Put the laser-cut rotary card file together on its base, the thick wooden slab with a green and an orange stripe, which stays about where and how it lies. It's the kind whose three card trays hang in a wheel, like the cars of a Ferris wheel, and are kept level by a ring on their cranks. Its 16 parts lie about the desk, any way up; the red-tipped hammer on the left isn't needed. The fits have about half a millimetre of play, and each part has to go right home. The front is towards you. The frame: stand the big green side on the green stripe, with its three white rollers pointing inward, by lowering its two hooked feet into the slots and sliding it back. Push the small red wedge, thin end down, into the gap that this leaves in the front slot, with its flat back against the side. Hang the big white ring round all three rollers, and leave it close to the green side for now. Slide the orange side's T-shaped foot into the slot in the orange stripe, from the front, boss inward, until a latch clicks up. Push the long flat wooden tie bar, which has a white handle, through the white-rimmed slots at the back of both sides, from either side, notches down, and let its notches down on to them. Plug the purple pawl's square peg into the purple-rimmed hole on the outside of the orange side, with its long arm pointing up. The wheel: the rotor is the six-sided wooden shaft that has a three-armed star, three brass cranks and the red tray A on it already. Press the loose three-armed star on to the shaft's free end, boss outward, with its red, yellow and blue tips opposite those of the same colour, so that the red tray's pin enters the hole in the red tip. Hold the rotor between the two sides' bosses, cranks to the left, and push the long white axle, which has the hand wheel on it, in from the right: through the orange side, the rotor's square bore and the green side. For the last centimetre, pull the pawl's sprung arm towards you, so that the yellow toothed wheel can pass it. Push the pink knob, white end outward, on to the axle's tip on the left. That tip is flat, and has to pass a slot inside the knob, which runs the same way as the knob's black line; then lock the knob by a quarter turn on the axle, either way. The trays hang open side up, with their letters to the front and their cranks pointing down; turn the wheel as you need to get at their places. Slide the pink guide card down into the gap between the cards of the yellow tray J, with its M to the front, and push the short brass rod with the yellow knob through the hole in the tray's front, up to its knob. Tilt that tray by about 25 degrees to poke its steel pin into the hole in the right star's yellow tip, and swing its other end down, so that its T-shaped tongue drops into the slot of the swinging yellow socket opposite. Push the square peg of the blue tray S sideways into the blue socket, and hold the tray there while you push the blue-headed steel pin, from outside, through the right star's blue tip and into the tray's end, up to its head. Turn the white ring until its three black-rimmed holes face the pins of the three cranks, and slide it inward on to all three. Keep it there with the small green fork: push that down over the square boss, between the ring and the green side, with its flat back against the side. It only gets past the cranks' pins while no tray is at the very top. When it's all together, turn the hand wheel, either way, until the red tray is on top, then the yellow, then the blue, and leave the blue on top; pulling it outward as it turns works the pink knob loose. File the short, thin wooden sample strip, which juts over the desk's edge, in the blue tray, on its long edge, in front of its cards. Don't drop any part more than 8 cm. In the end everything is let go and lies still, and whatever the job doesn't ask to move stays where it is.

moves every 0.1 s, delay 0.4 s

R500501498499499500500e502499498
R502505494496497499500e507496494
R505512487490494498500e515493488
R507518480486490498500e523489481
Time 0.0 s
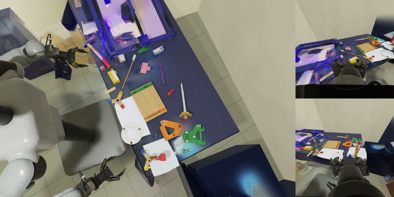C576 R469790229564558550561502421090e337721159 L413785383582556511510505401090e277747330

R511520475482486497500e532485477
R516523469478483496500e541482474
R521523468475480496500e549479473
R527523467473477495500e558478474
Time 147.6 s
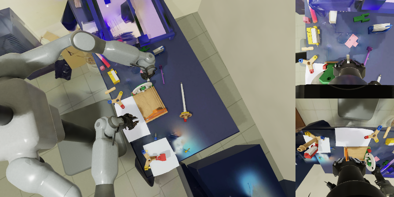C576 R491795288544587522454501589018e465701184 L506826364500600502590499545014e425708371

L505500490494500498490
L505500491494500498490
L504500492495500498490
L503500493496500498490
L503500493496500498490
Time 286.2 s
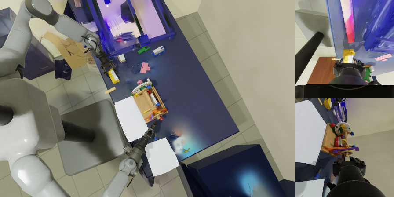C576 R518800287551521583523403510026e445723164 L447824368537572441586497551047e365701413

L519473474510505486490
L519473474511506486490
L519474475511505487490
L518474475510505487490
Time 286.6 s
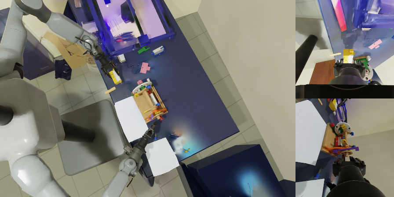C576 R518800287551521583523403510026e445723164 L454814361547574451586474543047e358697413

L518474474511506487490
L518475474511506487490
L519474473511506486490
L518475475511505486490
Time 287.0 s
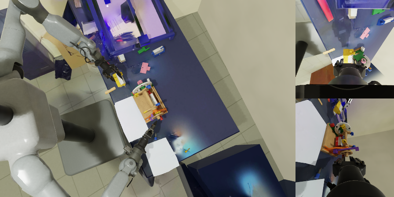C576 R518800287551521583523403510026e445723164 L460806354556572459583454533047e357695413

L518475475511505487490e529482494
L518475475511506487490e535478491
L516478476512506487490
L515483477512505488490
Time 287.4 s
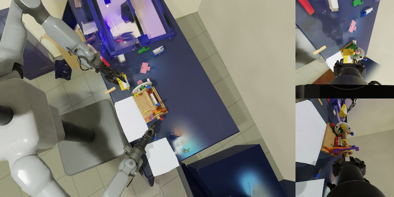C576 R518800287551521583523403510026e445723164 L469796344568566467572433515047e364692412

L516488475511505488490e546486482
L516493475511506487490e551487477
L516502478512506487490
L516509479513505488490
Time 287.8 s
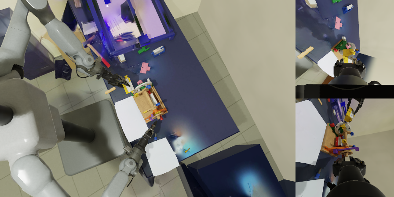C576 R518800287551521583523403510026e445723164 L476788337577558473560420500047e375687409

L515517480511504489490e547515473
L514517481509504490490e542515472
L510519488508503493490
L509514491506503494490
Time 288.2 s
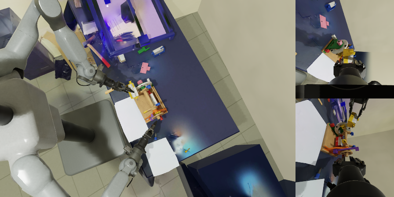C576 R518800287551521583523403510026e445723164 L483786327585547476543412482047e393685401

L507511493505502495490e522507480
L506508494504501496490e523502478
L504507494503502497490
L504506497503501497490
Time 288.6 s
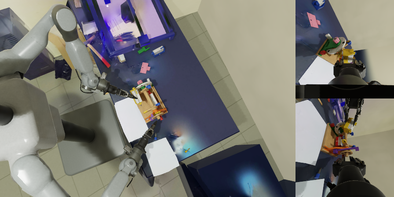C576 R518800287551521583523403510026e445723164 L489793320589538476530410468047e409691390

L503505498502501497490e514500483
L503503496502501498490e517496479
L503503497503501498490
L504502498502501497490
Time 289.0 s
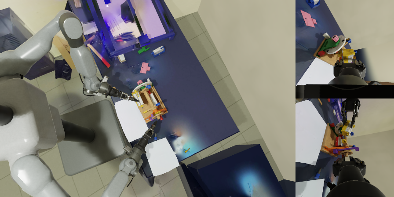C576 R518800287551521583523403510026e445723164 L491796318591535477525410463047e416693384

L502503498e512498484
L501501498e511495485
L501498498
L501499502
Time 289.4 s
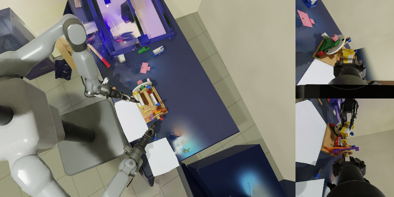C576 R518800287551521583523403510026e445723164 L492797317592533477522411461047e420694379

L501499501
hold
hold
hold
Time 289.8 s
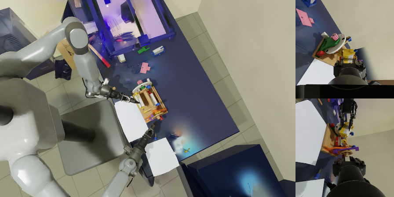C576 R518800287551521583523403510026e445723164 L492798316592532476521411460047e423694375

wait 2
L502501496
L504502493
L504504491e509499486
L503504492e509499485
L502504493
L503504495
L502504495
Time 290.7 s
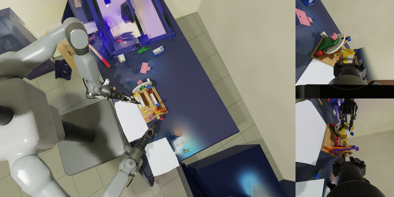C576 R518800287551521583523403510026e445723164 L494798315592532477521410461047e424694374

L501502494
L501502497498500500490
L500503498496500499490
L500503499495500498490
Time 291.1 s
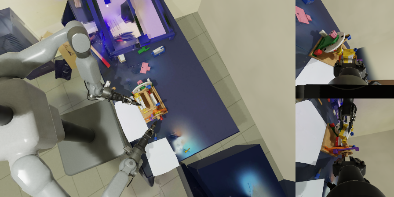C576 R518800287551521583523403510026e445723164 L495799313592532476520411460047e426695371

L500504500495500498490
L500504500494500497490
L500505501494499497490
L500504501496499498490e501510499
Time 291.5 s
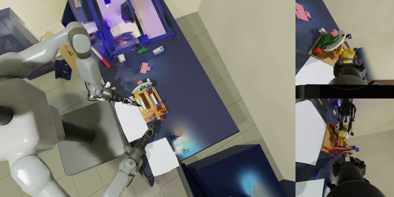C576 R518800287551521583523403510026e445723164 L495800312592530475519409463047e426697371

L500502500e502502496
hold
hold
hold
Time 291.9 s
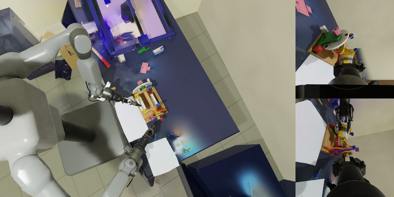C576 R518800287551521583523403510026e445723164 L495801312593524473516406471047e424702373

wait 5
L500502500497500499490
L500504500493500497490
L500504501494499497490
L500505501493499497490
L500504499491500496490
